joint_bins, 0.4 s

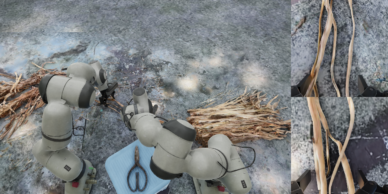R joints -75 -45 125 -123 54 135 128, 365 11 12, -2 -5 -100, -90 44 0, 88. L joints -31 31 23 -118 -31 123 126, 486 268 20, -35 -20 -91, -88 42 25, 88. Camera -178 -39 1161, 54 3 -84, 3 -100 -2

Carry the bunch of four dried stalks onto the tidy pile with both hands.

127 126 130 129 130 129 127 255 134 114 119 99 103 169 162 255
